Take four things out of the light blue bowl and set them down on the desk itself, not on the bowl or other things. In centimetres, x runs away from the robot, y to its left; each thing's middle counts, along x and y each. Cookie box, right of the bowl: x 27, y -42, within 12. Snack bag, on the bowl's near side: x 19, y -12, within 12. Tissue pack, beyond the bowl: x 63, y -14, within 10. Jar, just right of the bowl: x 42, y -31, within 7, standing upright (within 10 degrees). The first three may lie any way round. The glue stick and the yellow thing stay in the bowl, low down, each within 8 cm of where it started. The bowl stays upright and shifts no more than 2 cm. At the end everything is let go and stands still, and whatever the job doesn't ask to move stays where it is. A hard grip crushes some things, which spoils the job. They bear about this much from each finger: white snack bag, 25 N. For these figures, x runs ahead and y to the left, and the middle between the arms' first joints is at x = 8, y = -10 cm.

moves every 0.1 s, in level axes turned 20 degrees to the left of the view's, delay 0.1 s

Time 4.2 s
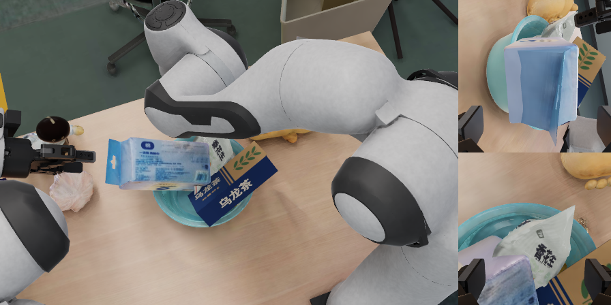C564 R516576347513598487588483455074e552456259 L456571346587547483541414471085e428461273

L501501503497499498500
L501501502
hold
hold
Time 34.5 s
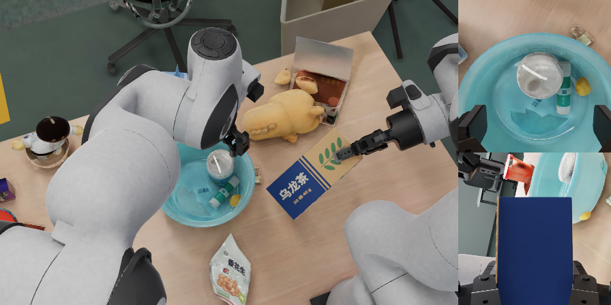C564 R572576309405531502530591527039e589459253 L519574337500600500547500412080e450456257

R516497483516484480490
R516499482516484480490
R515502481516484479490
R514504479515484479490
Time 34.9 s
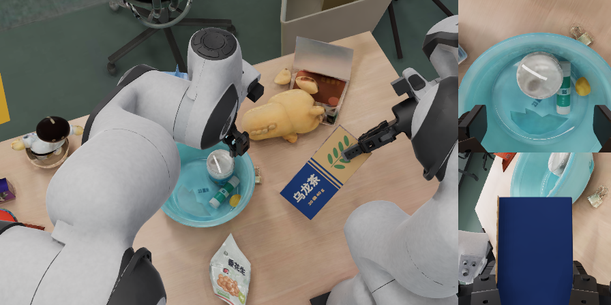C564 R577574308412548498541579546039e575455253 L519574337500600500547500412080e450456257

R514505479515484479490
R514504479514484479490
R513504480513485481490 L500515500
R512504481511487483490e453501488 L500530500
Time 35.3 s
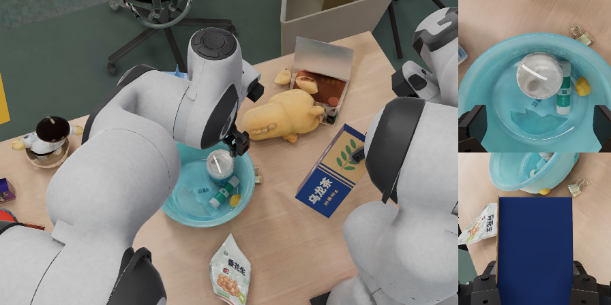C564 R581573307423564496548561563038e560454252 L519574337500600500547500412080e450456257

R510504482510488485490e462502486 L501541500
R510504483510489486490 L500551500
R511504483510489487490 L498554500
R511504483510489487490 L497551500
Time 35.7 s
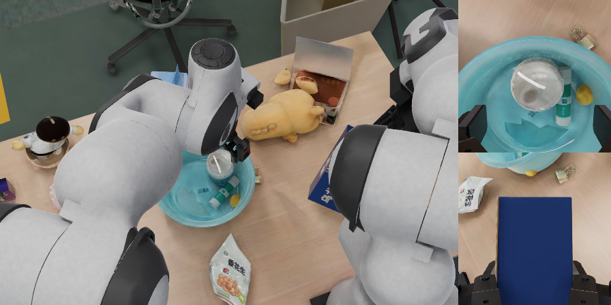C564 R584573306434576498550546574038e549454248 L520584337501600499547498412080e453458263

R513504483511489485490e481502465 L498546500
R514503483512488484490 L499542499
R514504482513486482490 L499539499
R512504483513485482490e503505429 L499536498
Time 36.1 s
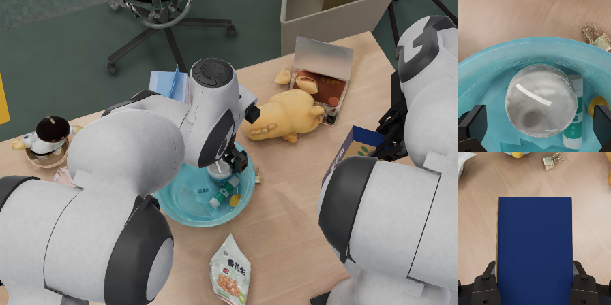C564 R588572305446584503549529582038e543455239 L519599337501600498547498412080e456463272

R507505484510488487490 L499526498
R506506484510488486490 L500515498
R508508484510488484490 L500505499
R511514483508489485490 L500498500503499501500
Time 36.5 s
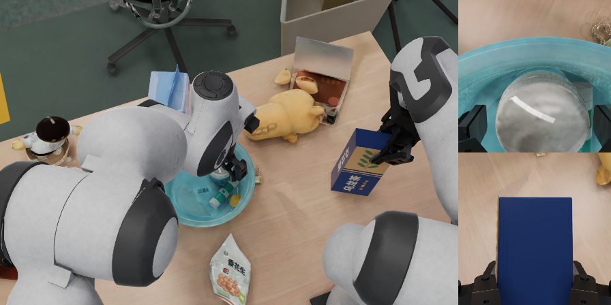C564 R590572304458590509544511589038e545456223 L519607337501600497547497412080e459466277

R509517484506491489490e511509463 L500496501503499501500
R507518485503493493490e514506474 L500496501503499501500
R506519487501495495490 L500496501503499501500
R506518489499496496490 L500496501503499501500
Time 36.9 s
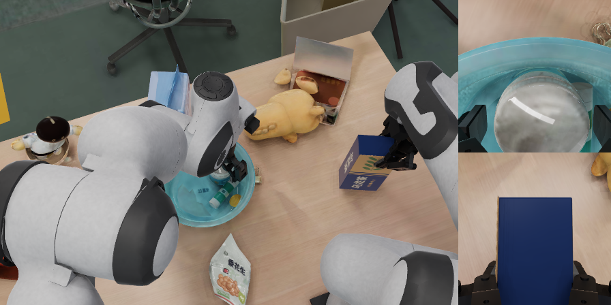C564 R592575303465593514538500592038e548458212 L519608337501600497547497412080e459466277

R506517489498497497490 L500496501503499501500
R506517489497497497490e519499495 L500496500
R507518489497497497490e524499495 L500496499
R506518490497498498490 L499497499
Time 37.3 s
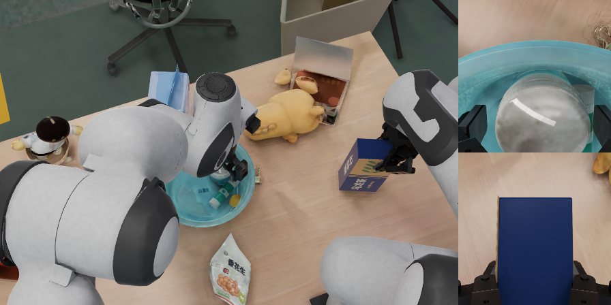C564 R592577302467593515537498593038e551458211 L519608337500600499547499412080e459466277

R504515492497498498490 L498497499
R505513491496499497490 L498497500
R507511490496499497490 L498497499
R508511490496499497490 L498497499
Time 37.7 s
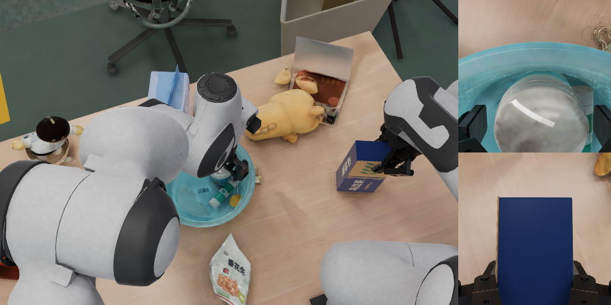C564 R591579303466592516537497593038e555459208 L520608337500600499547499412080e459466277

R508510490496499497490 L498497499
R508510490496499497490 L498497499
R508510490495499497490 L498497499
R508510490495499497490 L498497499
R508510490495499497490 L498497499
R508510490495499497490 L498498498
R508510490495499497490 L498499498
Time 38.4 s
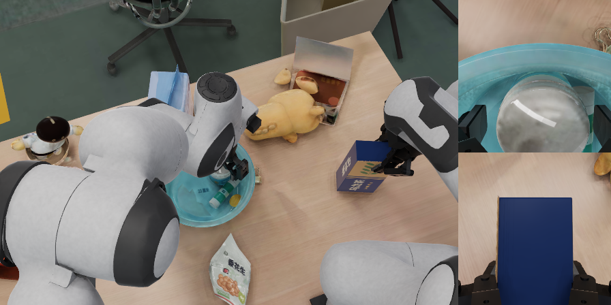C564 R591579302466593516537497593038e555459208 L520607338500600500547500412080e459466277

R507510491496499498490 L497500497
R505508493497499498490 L497500497
R504506496 L497500497
R504503497 L498500497
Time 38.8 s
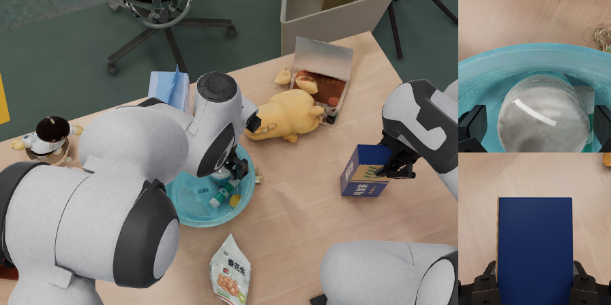C564 R592581301467594513536500593038e556458209 L520607338500600500547500412080e459466276

R503502498 L498500497
R503502498 L498501497
R503502498 L498501497
R503502498 L498501497
R503502498 L498501498
R503502498 L498501498
R503501498 L498500498
R502501498 L498500498
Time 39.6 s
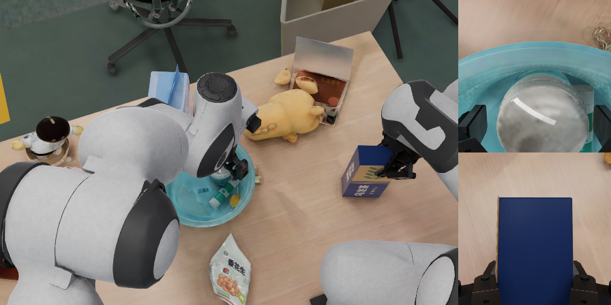C564 R593581300468594512535500594038e556458210 L519607337500600500547500412080e459466276

R502500499 L498500498
L499500498
L499500498
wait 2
R501498500500500500537 L499500499500500500460
R501497500500500500537 L499500499500500500460
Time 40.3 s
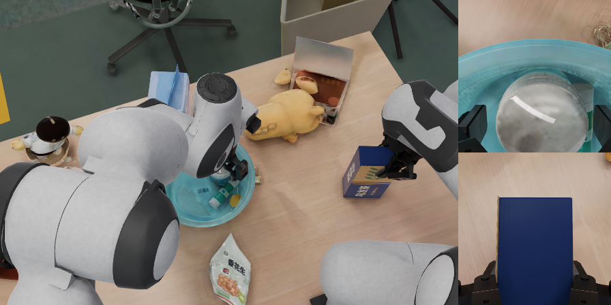C564 R593582300468594512536500593038e556458210 L519607337500600500547500412079e459466276

R505483499500500500537 L500500500500500500460
R510469497500500500529e501513470 L500500500500500500460
R513456496500500500518e500518460 L500501500500500500460
R513446500502500501506 L500501500500500500460
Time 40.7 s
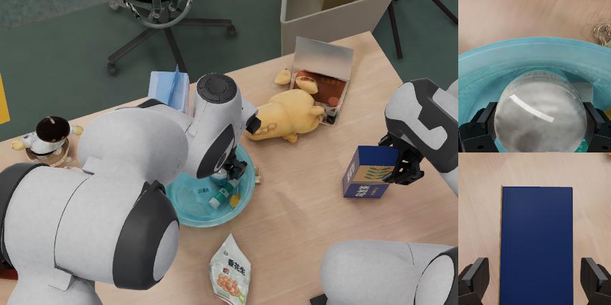C564 R596579299469595510536502593072e556458209 L519607337500600500547500412060e459465276

R510441505503500502500 L500501500500500500460
R509441506503500502500e508519463
R512437509e515515470 L500478500
R515433512502499502500 L500456500
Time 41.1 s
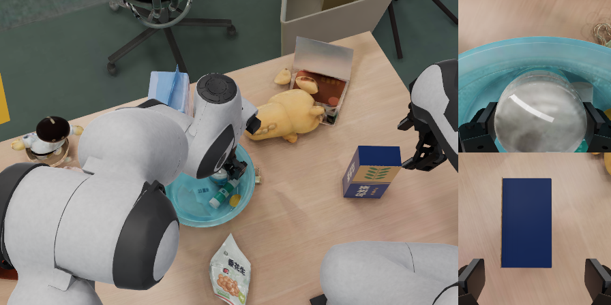C564 R602565299470595511537501593075e556462202 L519606337500600500547500412060e458465275

R509448511502499503500 L501442499
R503466507501499502500 L501435497
R497484502e517509485 L503437495
R493494499500498503500e518510484 L514450489497502499490
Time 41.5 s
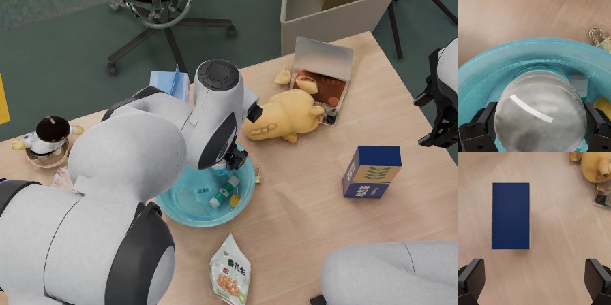C564 R607551303471595512537499593075e559463199 L519593338499600503549503413060e455461268

R491496499500498503500 L526462483496502499490
R490493499501498503500 L534473480496503499490
R491491499502499503500 L542485478496502499490
R492490499502499502500e511512481 L547493476496501499490
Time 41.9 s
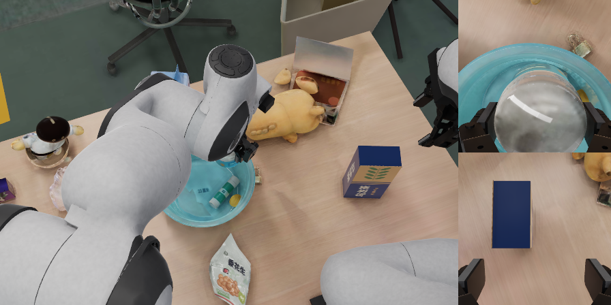C564 R607553303470595511536501593075e562464198 L524581334499600504548504412060e453457260

R492490498502499502500e513513480 L549498476495500499490
R491490499502499503500 L550501476495500499490
R490490499502499503500 L552503479495500500490
R490491499502499503500 L553505480495500500490
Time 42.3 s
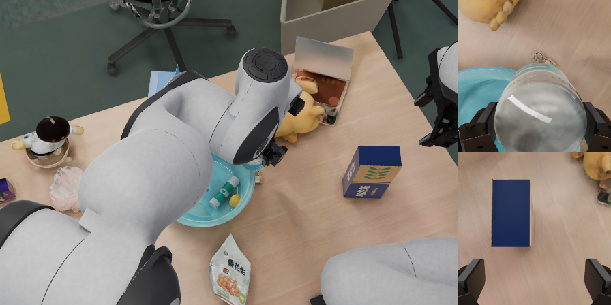C564 R607552303470595511537501593075e564464197 L536578326500600504547503412060e455458259

R491491498502499503500 L550514483496500501490
R491492498501499503500e512512483 L548524485496500501490
R491492498501499503500e513513482 L542529488496500501490
R490491499502498503500 L531540494496500501490
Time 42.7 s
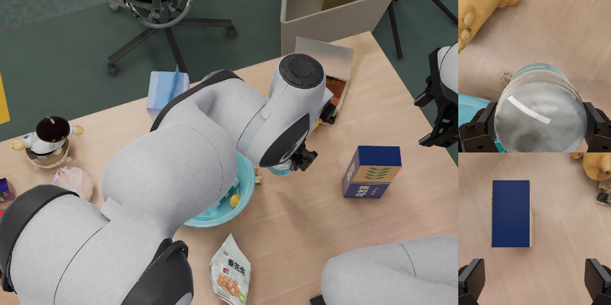C564 R608552303470595511537501593075e565465196 L548581320500600503547503412060e460460262

R490490499502498503500 L523546500497500500490
R491490499502498503500 L516548504
R491491498502499502500 L512540506
R492491498502499502500 L510535506
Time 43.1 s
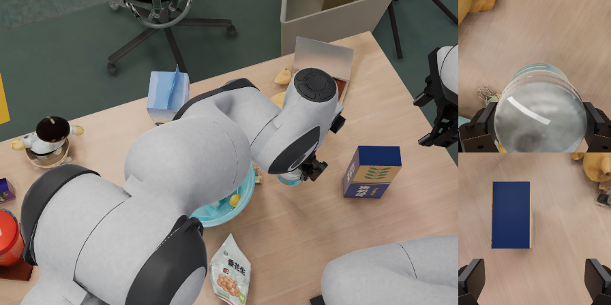C564 R607552303470595511537501593075e566466195 L552592317499600502547502412060e466464268

R491492498502499502500 L510529506
R491492498502499503500 L511525506
R491492498501499503500e511512484 L511520505
R491492498501499503500e512512484 L511518505
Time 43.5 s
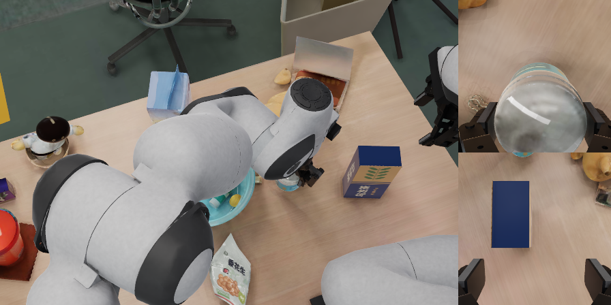C564 R607552303470595511537500593075e566466194 L552600317499600501547501412060e469468272

R490492499502499503500 L511517505
R490491499502498503500 L511516506
R491491499502498503500 L511516506
R491492498502498503500 L510516506
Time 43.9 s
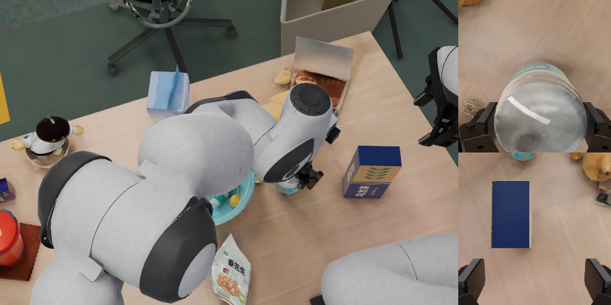C564 R607552303470595511537501593075e568467194 L552603317499600501547501412060e470469273

R491492498502499503500 L510517506
R491492498502499503500 L510514506
R491492498502499502500 L511511505
R491492498501499502500 L511508505
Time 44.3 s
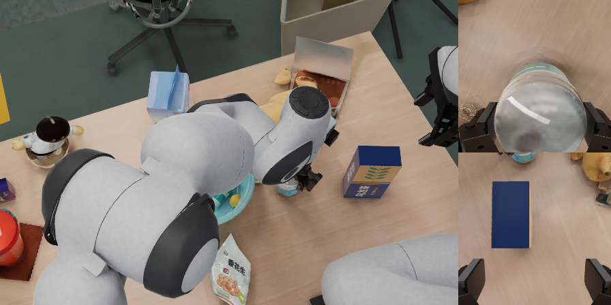C564 R607552303470595511537500593075e568467193 L552606317499600501547501412060e471470274

R491492498501498502500 L511507506
R491493498501498503500 L510506506
R491492498502498503500 L510506506
R491492499502498503500 L509507506
R491492499502498503500 L509507505
R491492499502498503500 L509507505
R491492499502498503500 L510507505
R491492499502498503500 L509507505
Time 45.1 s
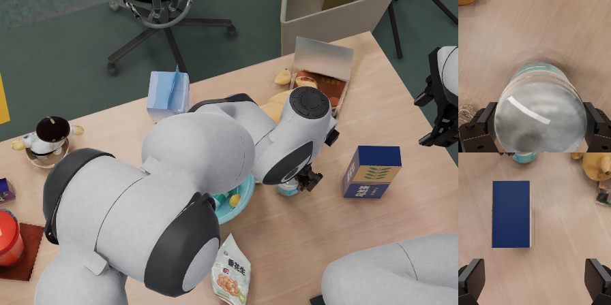C564 R607552303470595511537501593075e568467193 L552606317499600501547501412060e471470275

R492493499502499502500 L509507505
R494494499 L509507505
R497497499 L509507505
R498499499 L509507505
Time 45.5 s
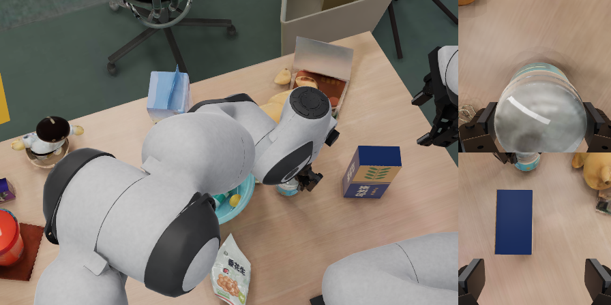C564 R605550303468594512535500593075e569469191 L553606317499600501547501412060e472471275

R499501499 L509506505
R499502499 L507505504
R499503499 L505503503
R499503499 L502501501
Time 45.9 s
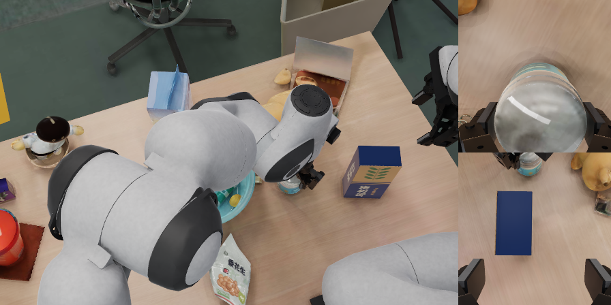C564 R605549303468594513536499593075e569469190 L555607319500600500547500412060e473472276

R499502499
R499502499
R499502499
R499502499
R499502499
R499502500 L499501499499500500520
R499502500 L499501499499500500520
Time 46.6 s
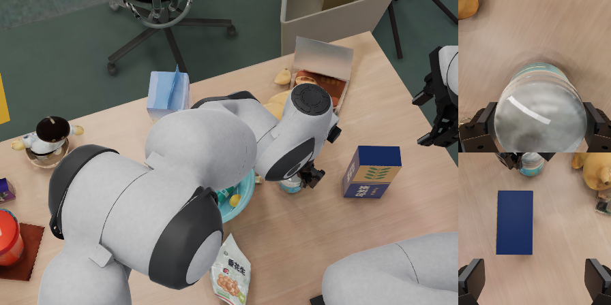C564 R605550302468594513536500593075e569469190 L555607319500600500548500412060e473472276

R499502500 L500501499499500500520
R499502500 L500501499499500500514
R499502500 L500500500
R499502500
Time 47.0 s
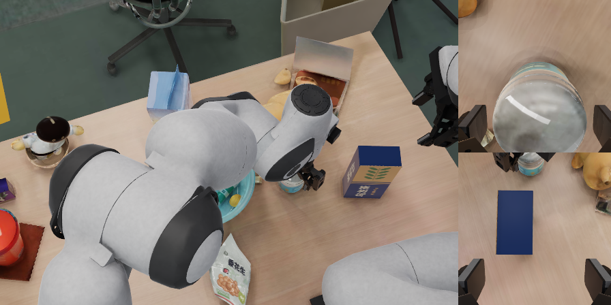C564 R605550302468594513536500593075e569469190 L555608319500600500548500412080e473473277

R499502500
hold
hold
hold
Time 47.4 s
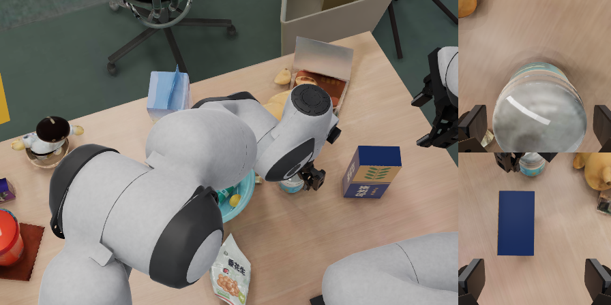C564 R605550302468594512536500593075e569469190 L555608319500600500548500412080e473472276

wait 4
L499480499
L499461499
L497443498
L493430497
L487424496
L482425495
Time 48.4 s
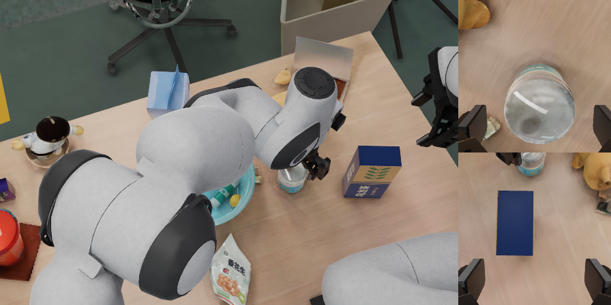C564 R605550302468594512536500593075e569469190 L557595320501600499549499413080e469468273

L478428494
L476432493
L480453493
L484473492
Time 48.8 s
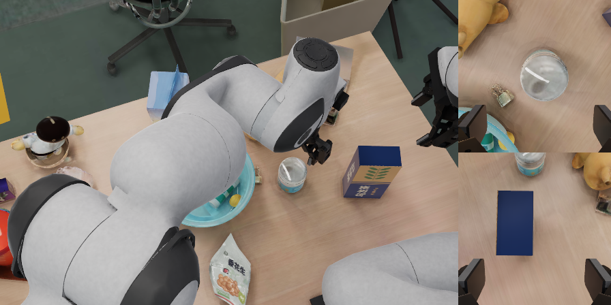C564 R605550302468594513536500593075e569469190 L553575321501600500549500413080e462461264

L488490492
L490500491
L491502491
L492501492
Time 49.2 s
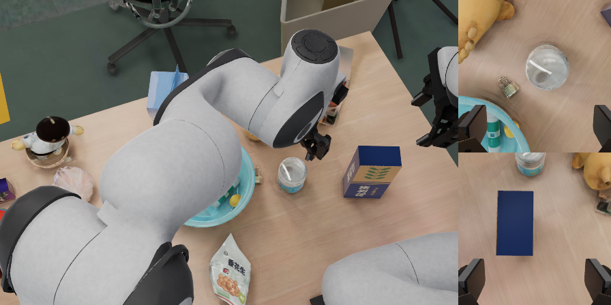C564 R605550302468594512536500593075e569469190 L552570320500600501549500413080e459459261

L493500493
L493499493
L493499493
L494498494
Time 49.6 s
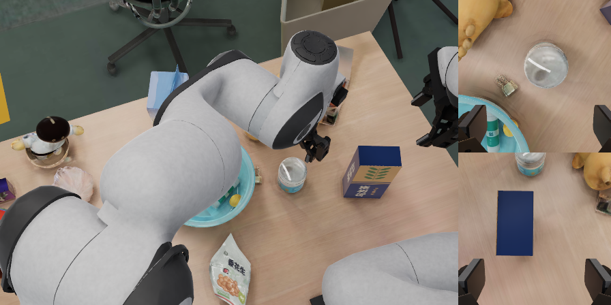C564 R605550302468594512536500593075e569469190 L551570320500600500548500412080e459459261

L494497495
L494497496
L494497496
L494497496
L495497495
L495497496
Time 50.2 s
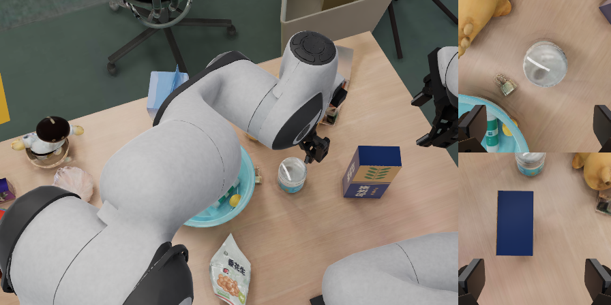C564 R605550302468594512536500593075e569469190 L551571320500600499548499412080e459459261

L495497496
L496497497
L497497498
L497498498
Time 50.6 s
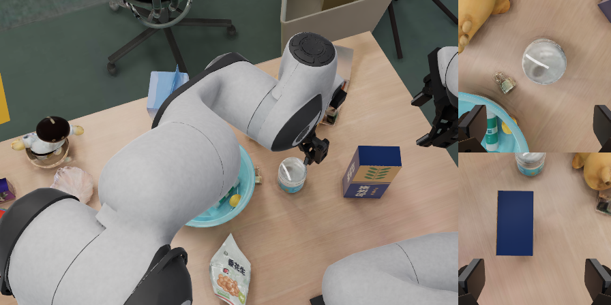C564 R605550302468594512536500593075e569469190 L551571319500600499548499412080e459459260

L498498499
L498498498
L498498498
L498498498
L498498499
L497498499
L498498499
L498498499
L498498499
L498498499
L498498499
L498499499
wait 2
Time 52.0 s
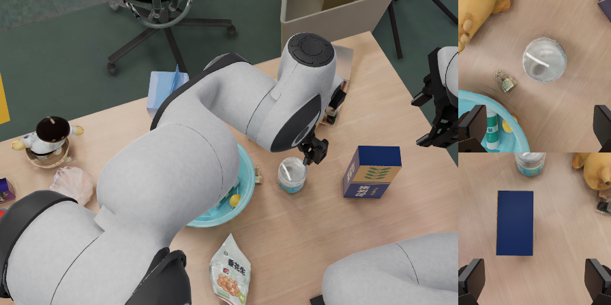C564 R605550302468594513536500593075e569469190 L550570319500600499548499412080e458459259

hold
hold
hold
hold
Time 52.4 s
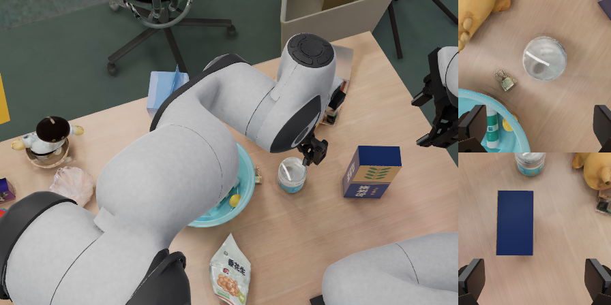C564 R605550302468594513536500593075e569469190 L550570319500600500548500412080e458459259

hold
hold
hold
hold
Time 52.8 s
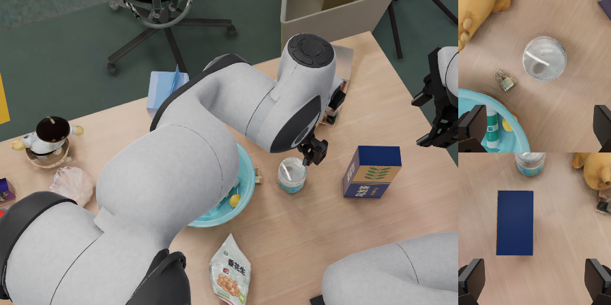C564 R605550302468594513536500593075e569469190 L550570319500600500547499412080e458459259

done
